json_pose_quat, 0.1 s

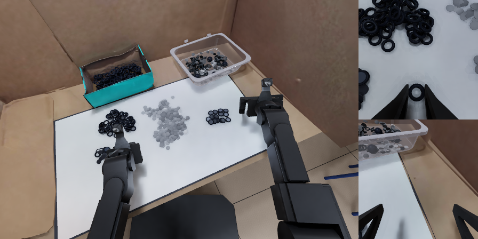R 604 -279 77, 84 -10 -53, -3 -99 14, 99. L 418 210 23, 59 14 -79, 23 -97 0, 23. Base. Camera 216 23 590, 50 0 -87, 0 -100 0
{"right": {"position": [0.604, -0.279, 0.077], "rotation": [0.070, 0.874, 0.022, 0.481], "gripper": 0.099}, "left": {"position": [0.418, 0.210, 0.023], "rotation": [0.038, -0.941, -0.108, -0.319], "gripper": 0.023}, "base": [0.000, 0.000, 0.000]}

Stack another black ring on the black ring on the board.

{"right": {"position": [0.604, -0.279, 0.078]}, "left": {"position": [0.417, 0.208, 0.021], "rotation": [0.034, -0.940, -0.114, -0.319], "gripper": 0.018}}
